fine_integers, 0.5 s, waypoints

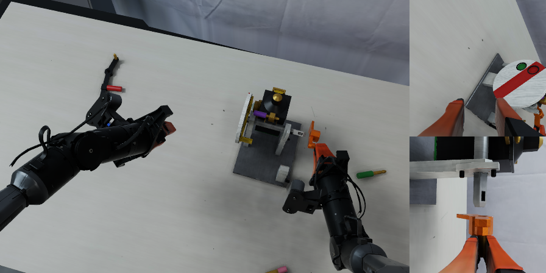R 445 -190 124, 92 29 -25, 26 -1 96, 7. L 380 133 183, 59 -38 -71, 49 -54 69, 27. Camera 68 -32 895, 41 10 -91, 25 -97 0
44492,-19016,12387,12910,16000,13304,739,37955,13310,18323,22423,9647,5586,2719

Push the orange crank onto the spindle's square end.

44273,-18924,12256,12906,16039,13356,0,42411,4171,16941,22427,5181,11273,2804
